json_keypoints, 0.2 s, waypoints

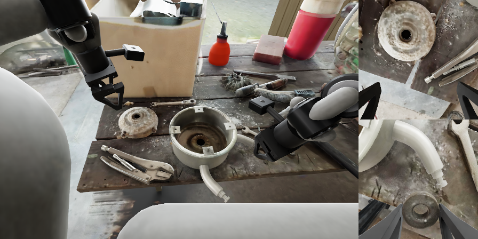R 328 -161 64, 25 13 -96, 46 -89 0, 41. L 433 234 160, 6 -13 -99, -88 -47 1, 89. Base. Camera 63 61 452, 70 0 -72, 0 -100 0
{"right": {"points": [297.8, -176.6, 179.3, 313.6, -134.1, 64.0, 341.5, -188.7, 64.1]}, "left": {"points": [426.2, 248.9, 279.0, 385.0, 208.4, 160.5, 481.5, 259.3, 159.8]}, "base": [0.0, 0.0, 0.000]}

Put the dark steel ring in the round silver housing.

{"right": {"points": [307.6, -162.5, 212.9, 334.0, -135.3, 98.6, 343.7, -152.8, 98.4]}, "left": {"points": [426.2, 248.8, 279.0, 385.0, 208.2, 160.5, 481.5, 259.2, 159.8]}}
